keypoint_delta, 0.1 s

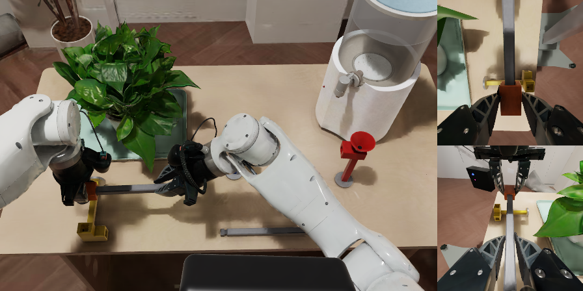R -124 830 450, -76 64 -5, -5 1 100, 16. L -294 831 441, 0 100 0, 3 0 -100, 34. Camera 965, 0 83 56, 100 0 0

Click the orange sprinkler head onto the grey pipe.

R495500499500500516501500485 L500500500499500534501500467
